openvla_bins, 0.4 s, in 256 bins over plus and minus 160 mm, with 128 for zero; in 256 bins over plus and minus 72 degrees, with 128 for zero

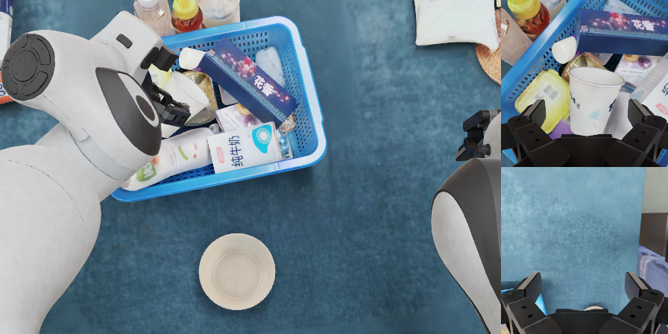R 261 31 735, -1 30 95, 7 95 -30, 85. L -135 -113 941, 27 -4 96, 76 62 -19, 85. Camera 1031, 0 -29 -96

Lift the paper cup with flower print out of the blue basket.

128 128 128 128 128 128 255 133 127 142 126 139 143 255
